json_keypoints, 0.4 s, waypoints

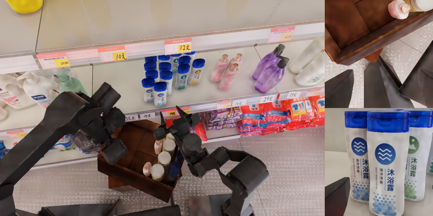R 380 -112 105, 94 33 -3, 33 -94 0, 65. L 245 98 179, -3 -11 -99, -80 -60 9, 50. Camera 56 -58 781, 45 -3 -89, -6 -100 1
{"right": {"points": [266.6, -151.8, 108.3, 365.8, -72.0, 104.7, 393.9, -152.4, 104.4]}, "left": {"points": [248.6, 111.3, 298.1, 216.8, 77.0, 182.2, 272.3, 118.8, 175.6]}}

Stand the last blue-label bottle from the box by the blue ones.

{"done": true}
